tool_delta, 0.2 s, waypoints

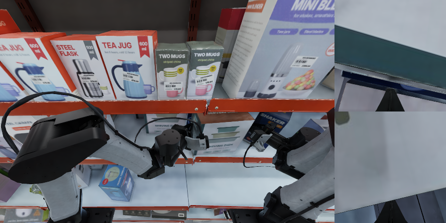R 351 394 388, -59 -3 81, 23 -96 14, 0. L 97 384 365, 55 3 84, 25 95 -19, 0. Camera 883, 0 64 77, 100 1 0

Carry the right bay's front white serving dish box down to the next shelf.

R515503514501503505500 L498509502498498498500
